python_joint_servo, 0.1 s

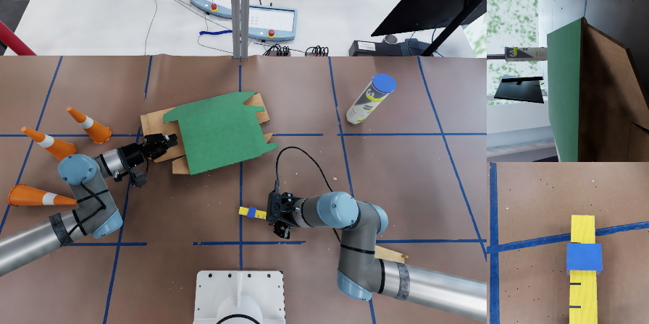R joints 16 -74 102 -53 101 2, 283 -116 13, 6 36 -93, 99 -17 -1, 44. L joints -34 -107 -89 -10 -271 -110, 544 223 77, 49 -84 -23, -6 23 -97, 36. Camera 188 -8 796, 35 -1 -94, -2 -100 1
right.servo_j([0.287, -1.283, 1.777, -0.923, 1.757, 0.042])
right.gripper.move(0.044)
left.servo_j([-0.600, -1.875, -1.559, -0.167, -4.722, -1.919])
left.gripper.move(0.036)

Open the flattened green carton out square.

right.servo_j([0.292, -1.289, 1.810, -0.951, 1.761, 0.040])
right.gripper.move(0.043)
left.servo_j([-0.599, -1.896, -1.540, -0.164, -4.724, -1.919])
